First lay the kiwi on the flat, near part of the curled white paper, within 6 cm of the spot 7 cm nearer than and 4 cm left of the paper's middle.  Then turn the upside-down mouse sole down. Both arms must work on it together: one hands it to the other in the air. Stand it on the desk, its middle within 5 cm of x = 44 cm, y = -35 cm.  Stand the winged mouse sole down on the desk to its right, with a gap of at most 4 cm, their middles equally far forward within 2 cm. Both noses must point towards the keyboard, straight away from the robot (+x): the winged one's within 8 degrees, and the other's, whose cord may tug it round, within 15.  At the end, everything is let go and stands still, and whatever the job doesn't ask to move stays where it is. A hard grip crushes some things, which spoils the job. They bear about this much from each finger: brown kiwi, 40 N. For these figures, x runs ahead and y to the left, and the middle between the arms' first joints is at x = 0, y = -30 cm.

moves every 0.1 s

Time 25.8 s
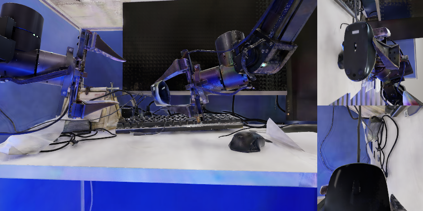C502 R501502376413527541528596496059 L480494358586516549519402498088

R505519496499498476490 L481502482502508521500
R504517494499497477490 L481501482502508521500
R505517495499498477490 L480501482502508521500
R505516495498498477490 L480502481502508521500
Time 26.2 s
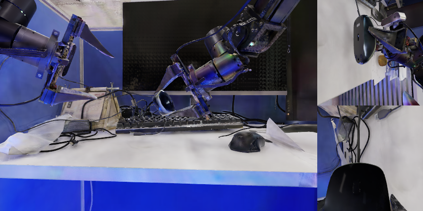C502 R503508375424552540555584495059 L473492353583536543543410492088

R505516494498498477490 L480501480502509520500
R506516494498498477490 L487502487501506513500
R506518494497498477490 L495504493500503506500
R507519494497498477490 L498503497
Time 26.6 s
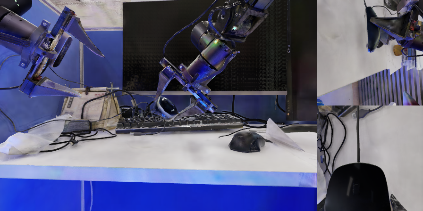C502 R504511375441571538576565496059 L469493349580547538555417487088

R507520493496498477490
R507519493496498476490
R508519494497498476490
R508518493497498477490
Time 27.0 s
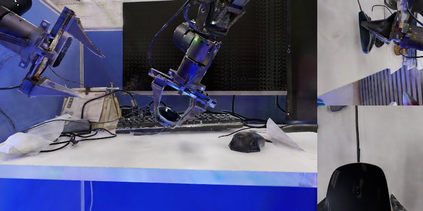C502 R506516374462586535591541496059 L469493348579548538555418487088

R509518494497499477490
R509517493496499476490
R509517493496499476490
R510519493496499478490
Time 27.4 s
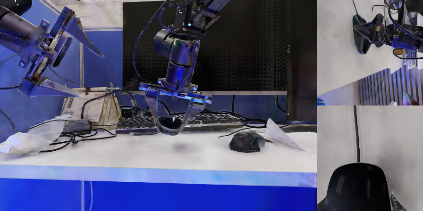C502 R507521373487593534599515497059 L469493348579548538555418487088

R510519494497500481490
R510516494497500486490
R507513495498500492490
R506511496498500495490
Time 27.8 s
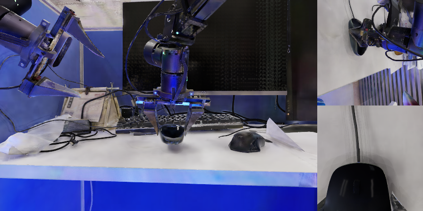C502 R509525372499595532600502497059 L469493348579548538555418487088

R505511497499500497490
R504512497498499497490
R503511497
R503511498
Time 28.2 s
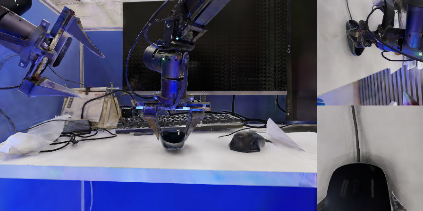C502 R509528372500595532600501498059 L469493348579548538555418487088

R503508497
R503506497
R503505497
R503504497
R503504497
R503504497
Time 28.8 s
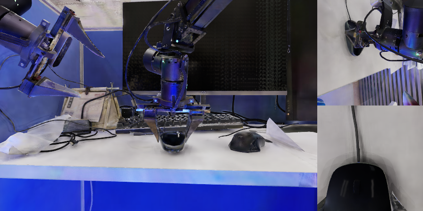C502 R509529372500595532600501498059 L469493348579548538555418487088

R503503497
R503502497
R502501498
hold
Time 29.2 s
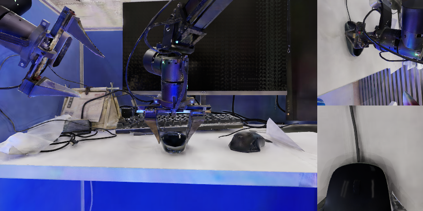C502 R510530371501595531600499498059 L469493348580547538555418487088

hold
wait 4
R500500500500500500523
R500500500500500500523
R500500500500500501516
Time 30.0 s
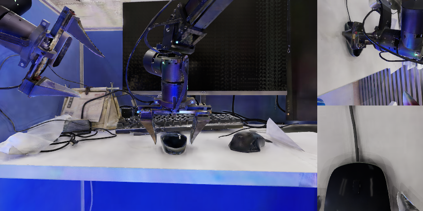C502 R510530371502595530600499498079 L469493348580547538555418487088

hold
R499498502
R498497502
R498498502
R499486497
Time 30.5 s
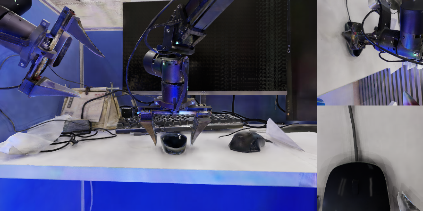C502 R510530371502595530600499498080 L469493348580547538555418487088

R499474492
R505459486500501500500
R510452482500502500500
R521463486499510499500
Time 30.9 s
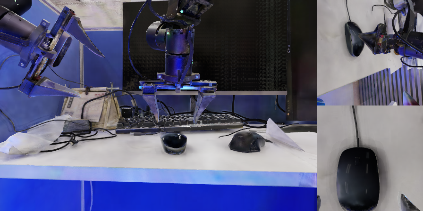C502 R511517367500595532600500498080 L469493348580547538555418487088

R529477492499518499500
R537490496499521498500
R542493499499522498500
R531496500499516499500
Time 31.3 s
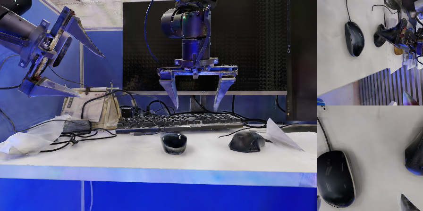C502 R524509366508595530596500474080 L469493348580547538555418487088

R530497500499515499500
R533496499499517499500
R528496499500514498500
R529496499500515498500
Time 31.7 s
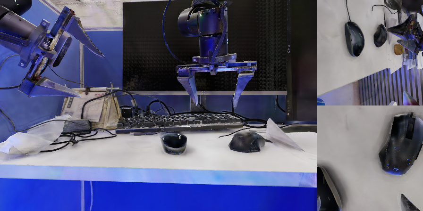C502 R534507367513595528590500457080 L469493348580547538555418487088

R529497499499515498500
R528496498499514498500
R519497499500509498500
R516497499500508499500
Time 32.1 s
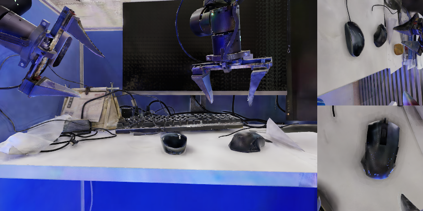C502 R542505367518595526583500444080 L469493348580547538555418487088

R514498499500508499500
R515498498499508499500
R514498499499507499500
R512498499500506499500
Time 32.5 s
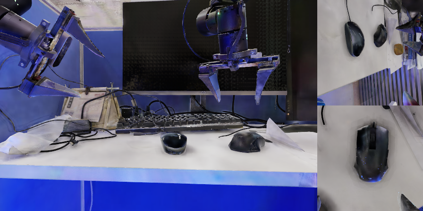C502 R546505367519595524578500438080 L469493348580547538555418487088

R510498499500505498500
R510499499500505498500
R511499499499505498500
R510499499499504498500
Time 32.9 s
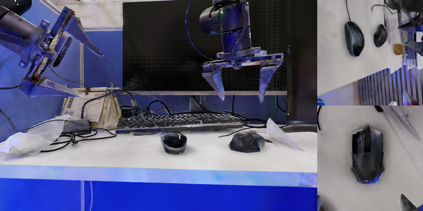C502 R548504367520595524576500435080 L469493348580547538555418487088

R507500498499503498500
R504502498
R504502499
R503502499
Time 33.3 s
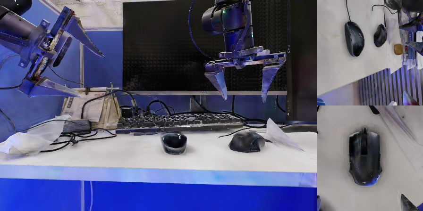C502 R550503367521595523574500433080 L469493348580547538555418487088

R503502499
R502502499
hold
hold
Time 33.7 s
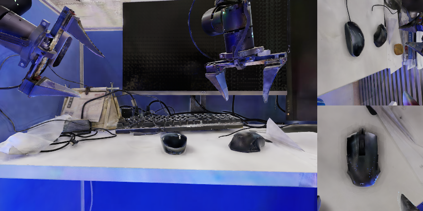C502 R550504366523595522574498433080 L469493348580547538555418487088

hold
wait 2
R502514504
R505528509500499500500
R505529510
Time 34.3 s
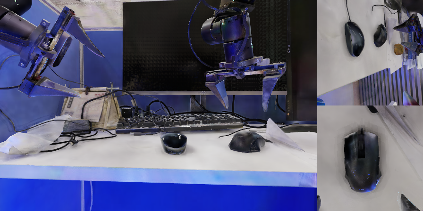C502 R551510367523595521574497432080 L469493348580547538555418487088

R506529512
R505529512
R504529511501498501500
R501516507
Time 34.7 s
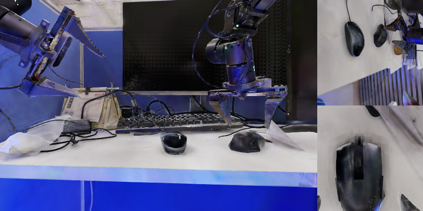C502 R554521371524595522573497432080 L469493348580547538555418487088

R501512506
R501514505
R501516504
R501513504
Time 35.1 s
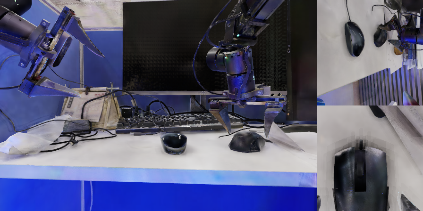C502 R555525372524594523574497433080 L469493348580547538555418487088

R500510504
R499507503
R500507502
R500508502
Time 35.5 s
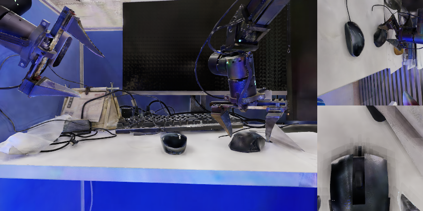C502 R556528373524594523574498432080 L469493348580547538555418487088

R500509502
R499508501
R498505501500499502460
R498503501500499502460
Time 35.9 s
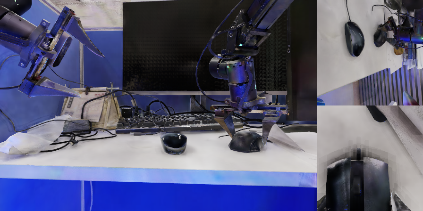C502 R557530374524594523574498432065 L469493348580547538555418487088

R498502500500499502475
R498502500500499502476
R498502500500499502476
R498502500500499502476
R498502500
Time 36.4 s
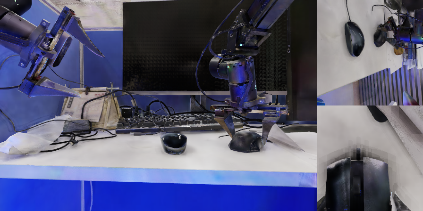C502 R556530374524594523574498433065 L469493348580547538555418487088

R497502500
R497502500
R497502500
R498502500
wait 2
R496493497
R493485494
R486480491499495500490
R481475489500491498490
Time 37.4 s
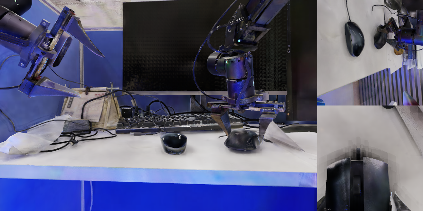C502 R552527371519596522577500436065 L469493348580547538555418487088

R482477494501486498490
R485483497501482498490
R486490499501481497490
R484492500502480497490
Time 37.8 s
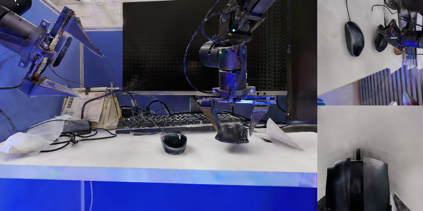C502 R545524370513596526589500455065 L469493348580547538555418487088

R482491501502480498490
R483490501502480498490
R483491501503480498490
R482493501503480498490
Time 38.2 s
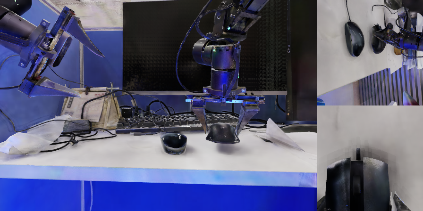C502 R537524369505596528598501479065 L469493348580547538555418487088

R484495502503480498490
R486496502502480498490
R491501502502486498490
R494504502502493498490
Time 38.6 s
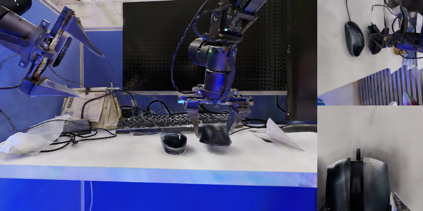C502 R532525370498595530600502501065 L469493348580547538555418487088

R496506502502497498490
R497504502502498498490
R499501502
R500501502
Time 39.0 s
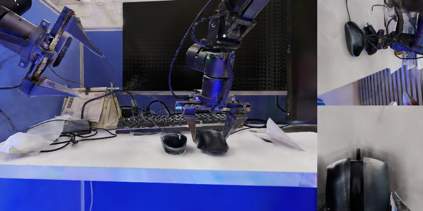C502 R530528369497595530600502503065 L469493348580547538555418487088

R501503502
R502504502
R502502502
R502502501
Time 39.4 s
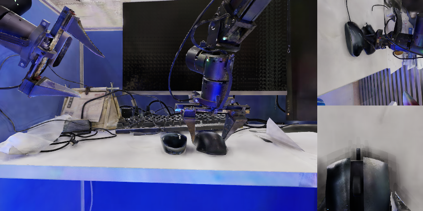C502 R530529370497595531600502504065 L469493348580547538555418487088

R502502501
R502502501
R502501500
R502501500
R502502500
R502501500
R502501500
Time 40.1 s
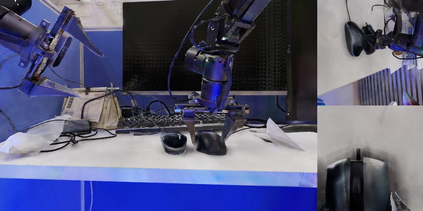C502 R530529370498595532600501504065 L469493348580547538555418487088

R502501500
R502501500
R502501500
R502501500
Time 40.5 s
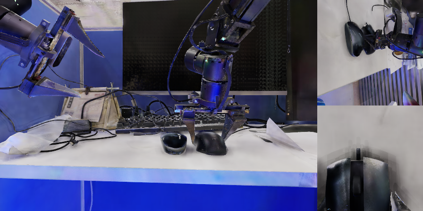C502 R530529370498595532600501504065 L469493348580547538555418487088

hold
hold
R500500500499500500514
R500500500499500500512
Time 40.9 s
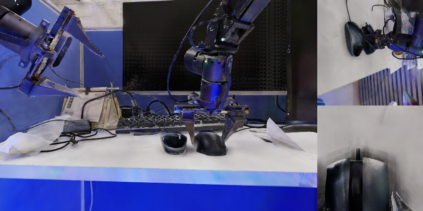C502 R530531370499595531600500504071 L469493348580547538555418487088

R500500499499500500508
R499494501
R498493501
R498494501
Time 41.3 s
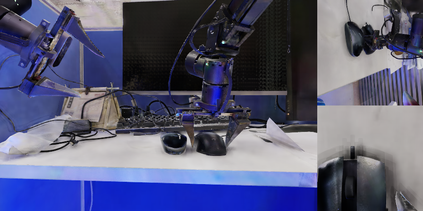C502 R531531369500595530600499503076 L469493348580547538555418487088

R499488498
R499482495
R498469490
R497461486
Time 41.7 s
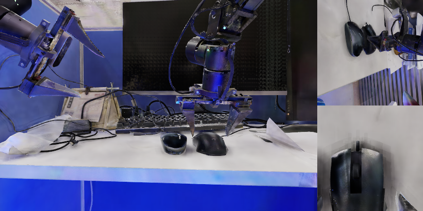C502 R531525368499595531600500504076 L469493348580547538555418487088

R496456483
R495457483
R495458482
R495459482
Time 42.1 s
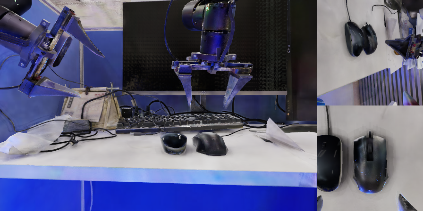C502 R527505362497595531600501505076 L469493348580547538555418487088

R498475488
R502492495
R504502499
R503502501
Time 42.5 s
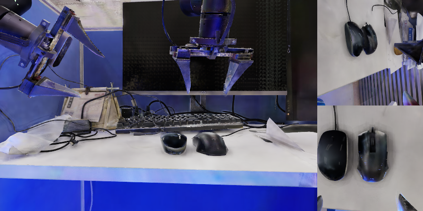C502 R527500359498595531600501505076 L469493348580547538555418487088

R503502501
R502502501
R502502501
R501502500
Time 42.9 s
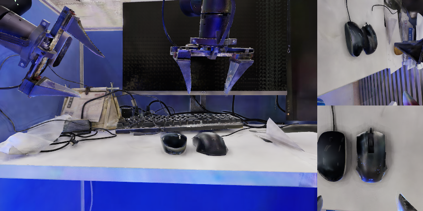C502 R527500360499595531600500504076 L469493348580547538555418487088

hold
hold
hold
hold
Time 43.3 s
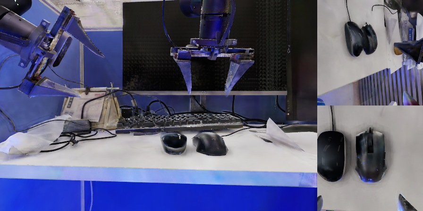C502 R527500360499595531600500504076 L469493348580547538555418487088

hold
hold
hold
hold
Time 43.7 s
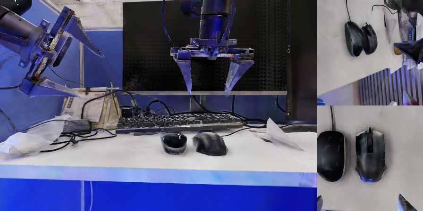C502 R527500360499595531600500504076 L469493348580547538555418487088

hold
hold
hold
hold
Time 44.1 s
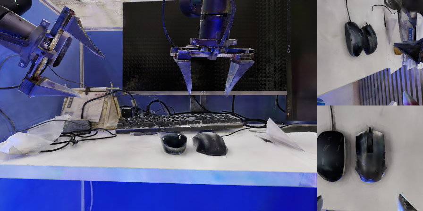C502 R527501360499595531600500504076 L469493348580547538555418487088

done
